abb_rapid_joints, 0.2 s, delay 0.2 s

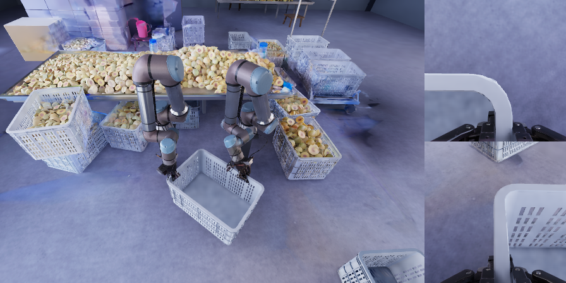R joints 219 -61 153 -174 -58 77, -380 -269 307, -35 -41 -84, -77 64 0, 16. L joints -96 -67 146 -169 -91 -146, -356 212 304, 0 1 -100, 64 77 1, 16. Camera -1133 17 1380, 72 -5 -69, -3 -100 3
T_ROB_R: MoveAbsJ [218.7,-61.4,152.8,-174.3,-57.5,76.7], vmax, fine, tool0;
T_ROB_R: g_MoveTo 16.0;
T_ROB_L: MoveAbsJ [-96.1,-66.9,145.6,-168.9,-90.9,-146.0], vmax, fine, tool0;
T_ROB_L: g_MoveTo 15.6;

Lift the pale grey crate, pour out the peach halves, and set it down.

T_ROB_R: MoveAbsJ [216.2,-45.3,150.5,-183.2,-58.2,68.4], vmax, fine, tool0;
T_ROB_R: g_MoveTo 0.3;
T_ROB_L: MoveAbsJ [-97.3,-51.2,141.5,-180.2,-90.9,-151.4], vmax, fine, tool0;
T_ROB_L: g_MoveTo 0.3;
